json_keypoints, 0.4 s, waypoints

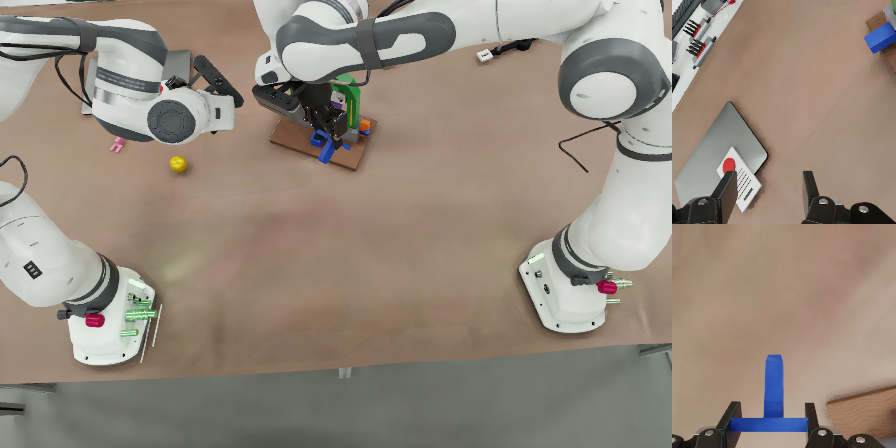R 246 1 252, -23 -21 -95, 70 65 -31, 49. L 383 290 226, 70 9 -71, -53 -60 -60, 49. Camera -315 14 1057, 41 -2 -91, -6 -100 -1
{"right": {"points": [273.2, 27.1, 365.8, 221.9, -20.7, 262.5, 269.7, 23.6, 241.1]}, "left": {"points": [299.4, 278.6, 311.3, 364.9, 268.8, 205.4, 401.7, 310.4, 247.0]}}

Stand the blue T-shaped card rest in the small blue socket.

{"right": {"points": [260.7, 70.6, 299.0, 284.3, 15.2, 194.3, 302.2, 36.5, 190.9]}, "left": {"points": [358.1, 381.9, 319.6, 393.7, 378.0, 199.9, 435.2, 424.4, 230.9]}}
